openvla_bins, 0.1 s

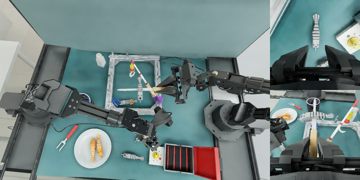R 100 -3 636, -92 19 35, -6 -93 35, 15. L 39 211 701, -1 37 93, 64 71 -28, 39. Camera 802, 1 -36 -93

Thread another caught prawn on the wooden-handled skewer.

128 128 128 128 128 128 0 128 128 128 128 128 128 143
